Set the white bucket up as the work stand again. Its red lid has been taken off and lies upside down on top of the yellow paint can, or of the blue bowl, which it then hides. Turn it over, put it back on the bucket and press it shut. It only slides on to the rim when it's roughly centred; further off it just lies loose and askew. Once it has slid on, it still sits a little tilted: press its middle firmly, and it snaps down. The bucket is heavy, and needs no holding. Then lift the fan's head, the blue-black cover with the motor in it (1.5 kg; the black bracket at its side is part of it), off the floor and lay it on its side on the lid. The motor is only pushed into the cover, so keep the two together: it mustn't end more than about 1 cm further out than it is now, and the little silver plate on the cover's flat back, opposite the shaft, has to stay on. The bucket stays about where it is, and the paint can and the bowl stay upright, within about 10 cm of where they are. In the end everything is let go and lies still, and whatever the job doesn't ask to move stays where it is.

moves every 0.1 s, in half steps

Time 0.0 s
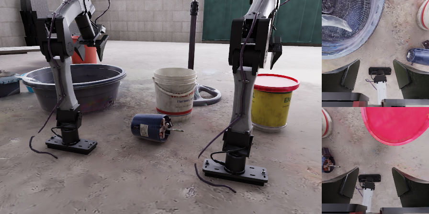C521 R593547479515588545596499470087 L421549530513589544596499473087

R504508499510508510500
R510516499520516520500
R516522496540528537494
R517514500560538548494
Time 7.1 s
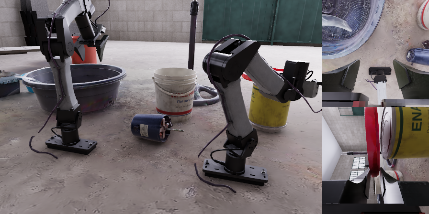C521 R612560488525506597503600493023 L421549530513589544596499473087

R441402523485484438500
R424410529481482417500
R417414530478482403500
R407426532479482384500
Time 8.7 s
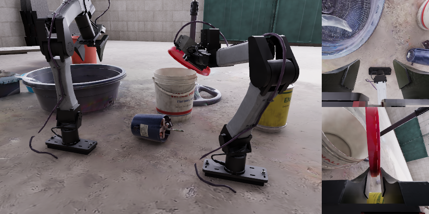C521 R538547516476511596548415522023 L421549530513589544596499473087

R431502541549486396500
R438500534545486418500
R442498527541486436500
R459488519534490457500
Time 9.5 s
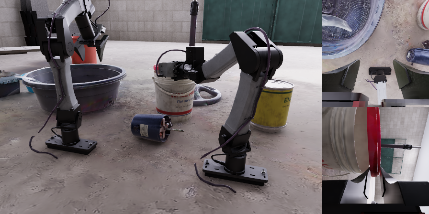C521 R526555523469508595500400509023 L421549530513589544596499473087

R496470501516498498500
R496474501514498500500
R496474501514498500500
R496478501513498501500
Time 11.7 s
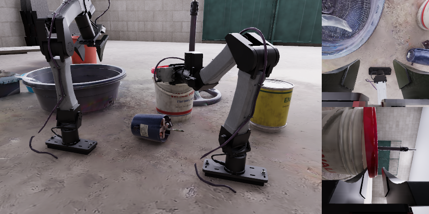C521 R523558522467503594498400503033 L421549530513589544596499473087

R510502496
R518502470
R528502446
R529482439485506510500
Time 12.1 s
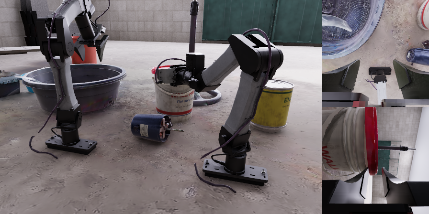C521 R524558517466503594499400503034 L421549530513589544596499473087

R527460447473508521500
R517448477449514540494
R510444501430516551494
R503474528417524564489
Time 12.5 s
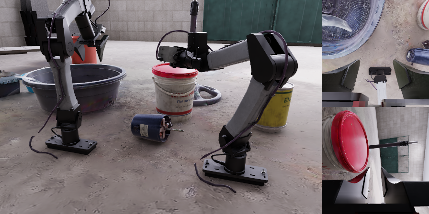C521 R524539515467505594521403513027 L421549530513589544596499473087

R502524541407530568491
R495590559399536569489
R500612565397542570493
R500598562404548574491
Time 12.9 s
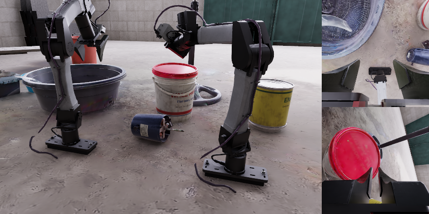C521 R519541530473530591555427541013 L421549530513589544596499473087

R499576558411552578494
R495564554416552580495
R492564548416550580500
R495566528423540567500
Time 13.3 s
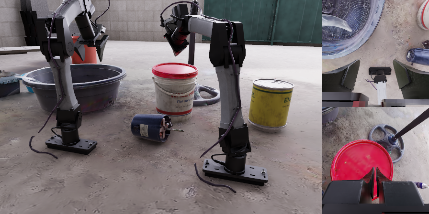C521 R516543547477547585586468540004 L421549530513589544596499473087

R497568506430532554500
R501562479439524539496
R503552472451518527500
R508544466461512517500
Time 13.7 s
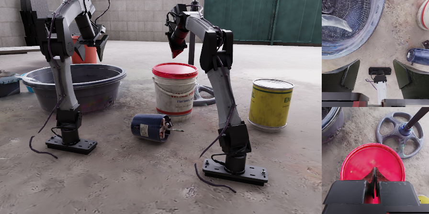C521 R514547551475557578593493535000 L421549530513589544596499473087

R512540465468508510500
R517536469473506504500
R515532473476504502504
R515526476480504500500
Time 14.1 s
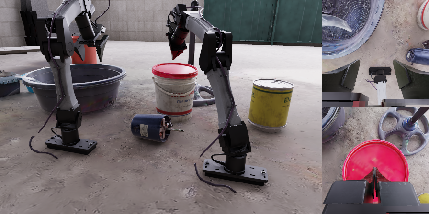C521 R514548549474560575594497534000 L421549530513589544596499473087

R515526479480504500500
R515528479483504500500
R511522483486502500500
R507518484490502499500
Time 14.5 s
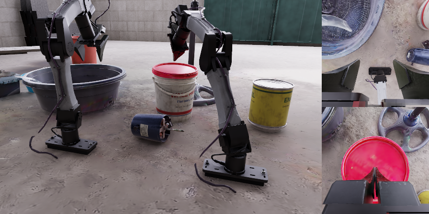C521 R516550548475564573595500532000 L421549530513589544596499473087

R503516486491500497500
R501510493
R501506496
hold
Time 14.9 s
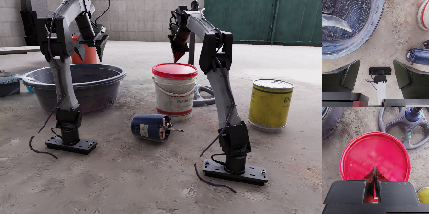C521 R516552546476566571595500532000 L421549530513589544596499473087

hold
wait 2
R499518501
R499534501
R499540501
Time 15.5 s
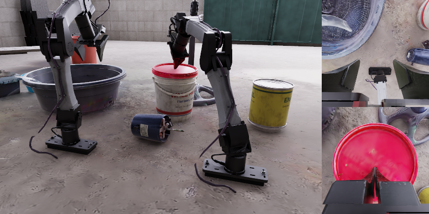C521 R516559546477571567595500532000 L421549530513589544596499473087

R500500500500500500500
R500500500
hold
hold
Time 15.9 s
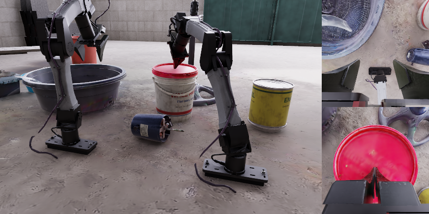C521 R516559546477570567595501532000 L421549530513589544596499473087

R501502496
hold
hold
hold
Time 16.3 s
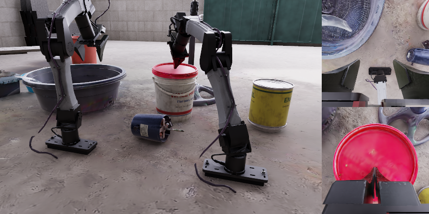C521 R516559546477571567595501532000 L421549530513589544596499473087

hold
R500516497497500500500
R500532494491500497500
R506578483477500492500
R510622470463500486500
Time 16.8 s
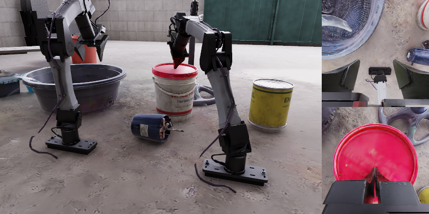C521 R516559546477571567595501532000 L421549530513589544596499473087

R517672449443500481500
R524720431426500475500
R531752409411500468500
R537782388395500464500
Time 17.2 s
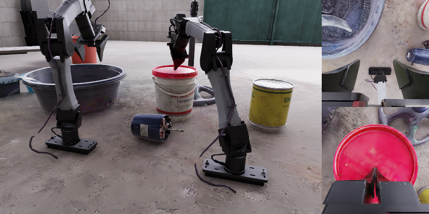C521 R516561546477571566595501532000 L421549530513589544596499473087

R537770388399500465500
R539766387399500465500
R526698422428500474500
R514630457456500485500
R506550480483500494500
R499480504507500501500
R497456503511500503500
R499432499516500504500
R499434501516500504500
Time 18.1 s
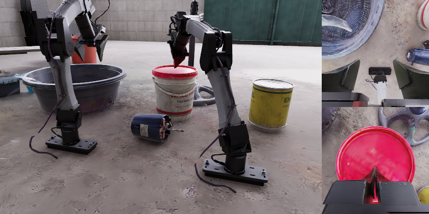C521 R516557546477570568595501532000 L421549530513589544596499473087

R500454503511500503500
R499478501507500501500
R499490501
R497492503
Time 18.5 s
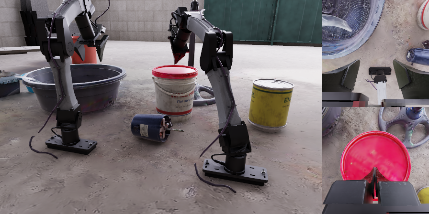C521 R517553546476568570595501532000 L421549530513589544596499473087

R499492504
R499492504
R499494504
R499494504
R500492506
R500486506
R499484504
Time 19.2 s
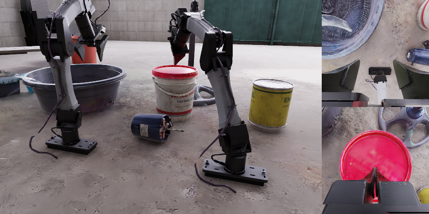C521 R516554546476568569595501532000 L421549530513589544596499473087

R499486501
R500488500
R501490499
R501492496
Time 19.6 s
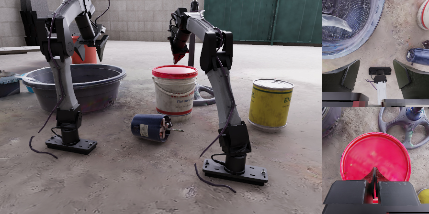C521 R516554547476567570595501532000 L421549530513589544596499473087

R501492496
R501486465501500501514
R501478436503500503508
R502466384506504511516
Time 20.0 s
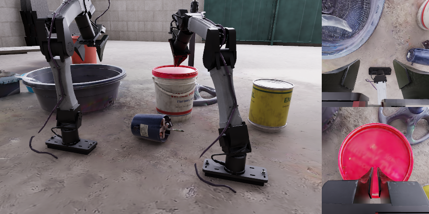C521 R518555540476570568595501532011 L421549530513589544596499473087

R495448354513510521510
R490454336510520544523
R489460340509528562515
R491490364495534582518
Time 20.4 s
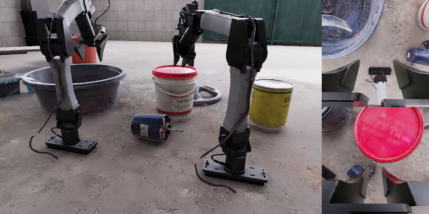C521 R519551510469562572595518525036 L421549530513589544596499473087

R482512384482530595510
R474532407470524605506
R470544420463516609500
R471560432454508609500
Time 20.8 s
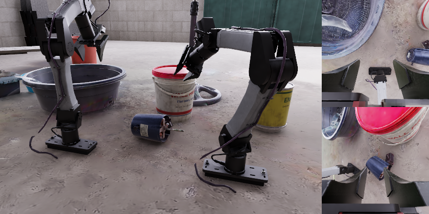C521 R519560491453554570579561506043 L421549530513589544596499473087

R468568438451498609500
R464588448451488604500
R466604452454480598500
R467586468472478577500
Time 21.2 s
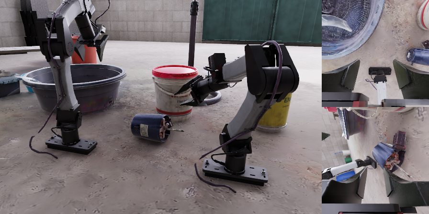C521 R518583482432545557543588481043 L421549530513589544596499473087

R472560483489480557500
R476520499506484540500
R484504504513488527500
R492492506511492517500
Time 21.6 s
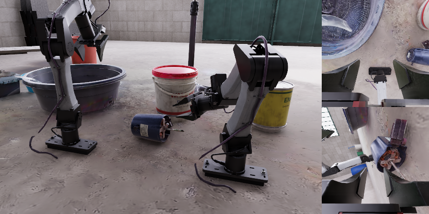C521 R516591480422533552527594480043 L421549530513589544596499473087

R494490506506494511500
R496492501501496507500
R499502499496496507500
R499508496493496504500
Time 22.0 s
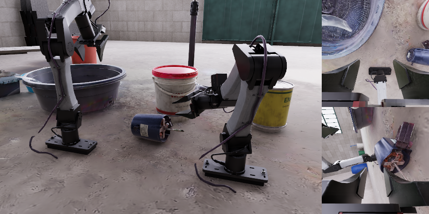C521 R515589481420528553525596486043 L421549530513589544596499473087

R499510496492496503500
R500510494492498503500
R500506497494498503500
R500504497
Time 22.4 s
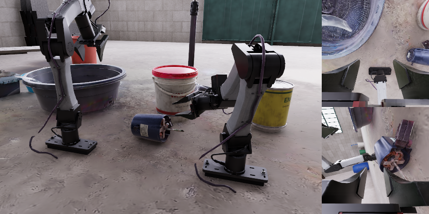C521 R515590481419529551523596483043 L421549530513589544596499473087

R499504499
hold
hold
hold
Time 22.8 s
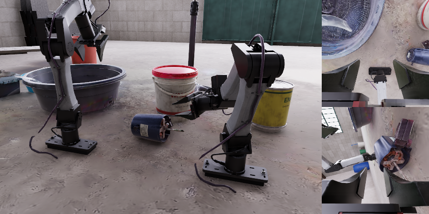C521 R515590481419529551523596483043 L421549530513589544596499473087

R497520503501494501500
R494540503503486503500
R493568504503482503500
R493574504509482503500
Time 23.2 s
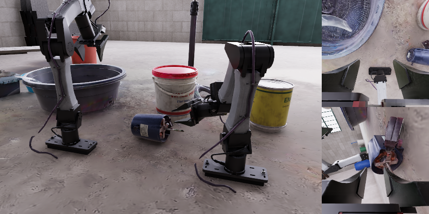C521 R514600481416531544522595477043 L421549530513589544596499473087

R494564503518486501500
R496550504524490501500
R490526499527494501500
R482510493525496503500
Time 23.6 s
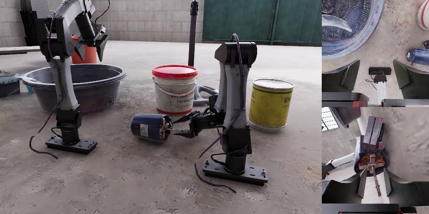C521 R514611479414530541522595478043 L421549530513589544596499473087

R470494482524498504500
R459490476518500504500
R462488485514502503500
R470488499513506501500
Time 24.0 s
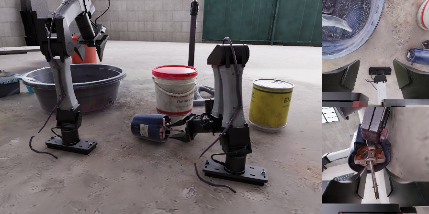C521 R508611473411525539521597485043 L421549530513589544596499473087

R483490511511510500500
R490496513507510499500
R496500513503510497495
R499502513503508497495
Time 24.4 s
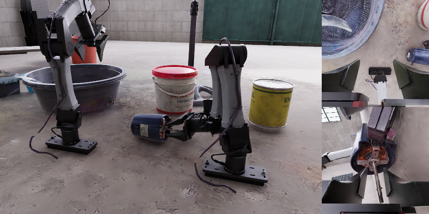C521 R506610473412523541520597488040 L421549530513589544596499473087

R499504510500508497500
R497504509500506497500
R499504507500506497500
R499502507
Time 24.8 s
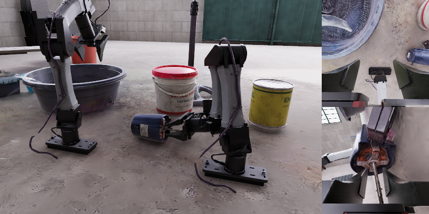C521 R506610474412524542520597487039 L421549530513589544596499473087

R499494507501504499477
R494486506501502499477
R490472504500500500471
R489460506501500501483
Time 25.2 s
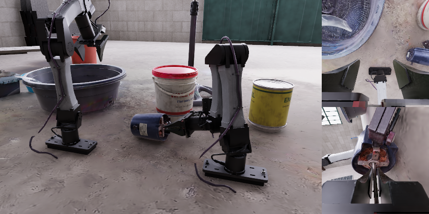C521 R505607475413522545520597489010 L421549530513589544596499473087

R492476503497498500489
R496496501493498499493
R496496504496498499493
R496494504497498500493
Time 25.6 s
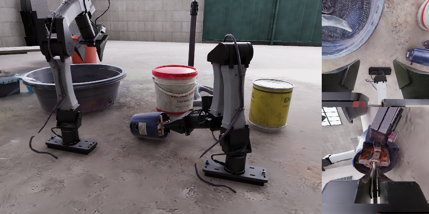C521 R505606475414523545520597488008 L421549530513589544596499473087

R494494503
R496496504
R496496504
R496496501
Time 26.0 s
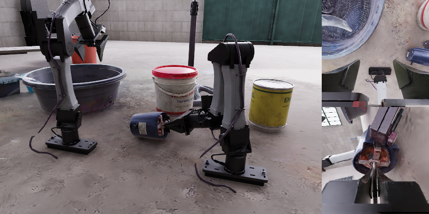C521 R505606475414524545521597487008 L421549530513589544596499473087

R497496500
hold
hold
hold
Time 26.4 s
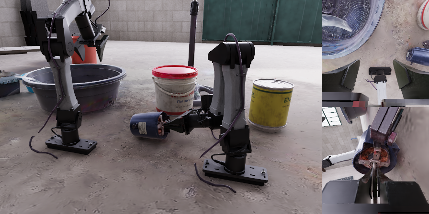C521 R505606475414525544521597487008 L421549530513589544596499473087

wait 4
R497486500503498503493
R496476501504496504493
R490456504507494510493
R487438504510494515493
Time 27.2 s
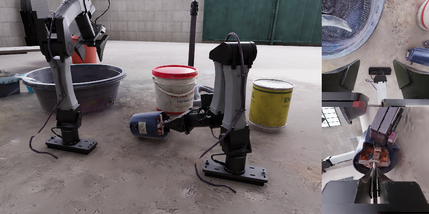C521 R505605476414526544521597484008 L421549530513589544596499473087

R480404506516488524493
R475370509523484531493
R473324510527474535493
R473280510536462541493
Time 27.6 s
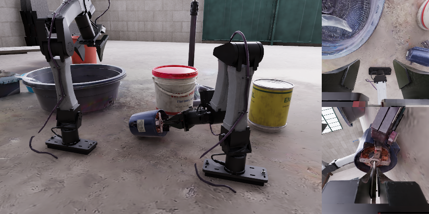C521 R504602476414529542519594473008 L421549530513589544596499473087

R473238507546458542493
R475202503557456545493
R479184496563460542493
R486182489562466539493
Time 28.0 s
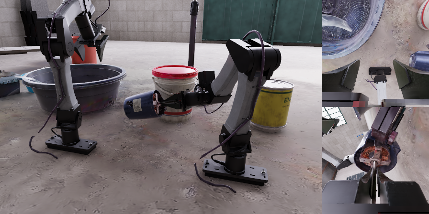C521 R500579479409523535513595472008 L421549530513589544596499473087

R493190482558470532493
R498198476554474528493
R501224473553478527493
R504242470554480525493
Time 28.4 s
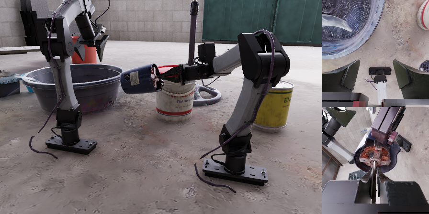C521 R499555482407520532511595472008 L421549530513589544596499473087

R507286465554482525493
R507318462557482525493
R508340460558482526493
R507342462561482526493
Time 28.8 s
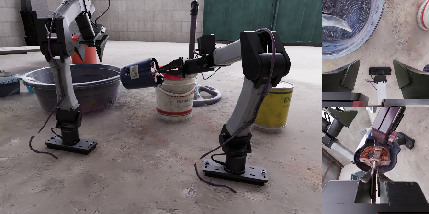C521 R499551482408523531512594467008 L421549530513589544596499473087

R507334465567482529493
R507330467571482531493
R505330466572482529493
R501340467572480526493
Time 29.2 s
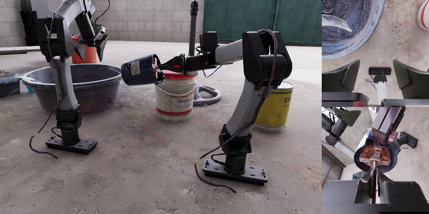C521 R500545481407520532509595469008 L421549530513589544596499473087

R496364470567480524493
R494398477560482519493
R494436492548488514493
R497464509537498508493
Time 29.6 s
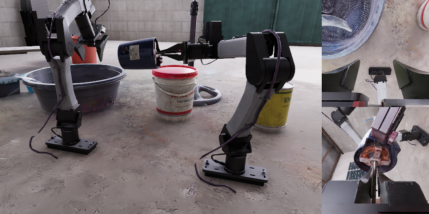C521 R500533474403507522504599485008 L421549530513589544596499473087

R497478523530508507493
R497482531525512505493
R499486533521514504493
R497492531517514503493
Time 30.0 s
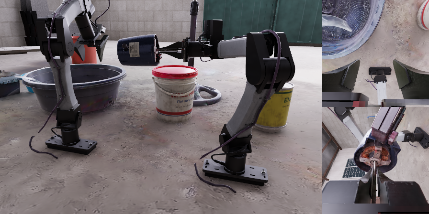C521 R500530474402503521502600492008 L421549530513589544596499473087

R499498530511514503493
R499500527508512500493
R499502521507510501493
R499500516507506501493
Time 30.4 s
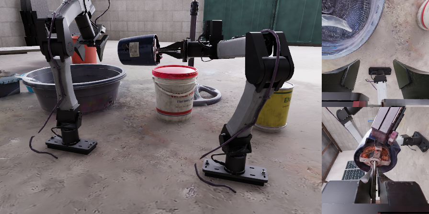C521 R500531477404504526502600493008 L421549530513589544596499473087

R499496507510502501493
R500494500510498501493
R500492494511496503493
R500490492511496503493
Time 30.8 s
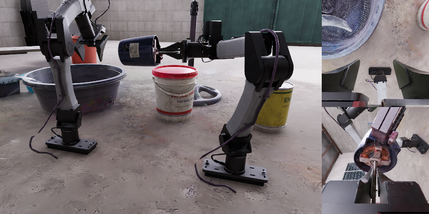C521 R500531479404504528502600492008 L421549530513589544596499473087

R500490492511496503493
R500490492511496503493
R500490492511496503493
R500490492511496503493
R500490492510496501493
R500490494511498503493
R501488496511498503493
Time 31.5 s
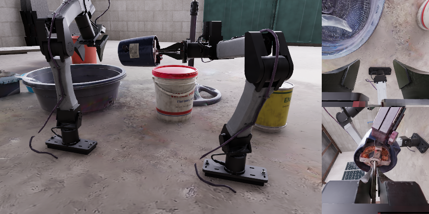C521 R500532478404504526502600492008 L421549530513589544596499473087

R500488497509500503493
R500484497510500504493
R501484499511500503493
R500484500511502503493
R509484514511504503493
R517484528511506503493
R533484558511512503493
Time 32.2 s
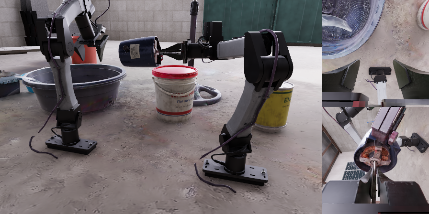C521 R501532479404504527502600492008 L421549530513589544596499473087

R544486583511516503493
R559486617511520503493
R567478637514524503493
R573464642518526504493
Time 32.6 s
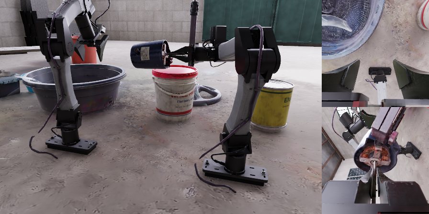C521 R510537496407506537501599487008 L421549530513589544596499473087

R573454637523524503493
R572450630523522503493
R569452627523520503493
R569460624520520503493
